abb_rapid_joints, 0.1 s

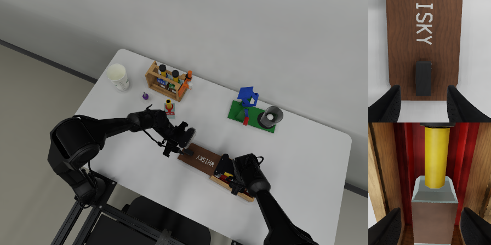R joints 32 103 -57 -11 56 -47, 255 -185 65, -2 -19 -98, 100 -8 -1, 55. L joints -26 107 -57 -45 41 104, 277 58 67, -4 -51 -86, -100 9 -1, 40. Camera 109 -19 869, 31 14 -94, 42 -91 0
T_ROB_R: MoveAbsJ [31.8,103.0,-56.7,-11.4,56.1,-46.9], vmax, fine, tool0;
T_ROB_R: g_MoveTo 55.3;
T_ROB_L: MoveAbsJ [-26.1,106.9,-57.4,-44.8,41.3,103.8], vmax, fine, tool0;
T_ROB_L: g_MoveTo 40.0;

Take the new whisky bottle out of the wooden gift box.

T_ROB_R: MoveAbsJ [30.9,104.5,-54.2,-12.1,51.3,-45.8], vmax, fine, tool0;
T_ROB_R: g_MoveTo 56.0;
T_ROB_L: g_MoveTo 39.8;
